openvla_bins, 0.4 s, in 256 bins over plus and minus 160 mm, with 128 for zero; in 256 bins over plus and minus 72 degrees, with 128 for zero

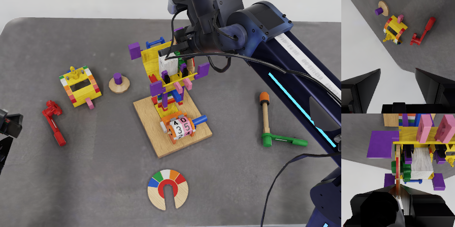R 30 -157 579, -32 -17 93, -89 38 -24, 5. L -321 33 521, 0 -40 92, -55 77 33, 57. Camera 700, 2 -51 -86

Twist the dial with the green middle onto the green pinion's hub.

128 128 127 128 127 128 0 128 128 128 128 128 128 169
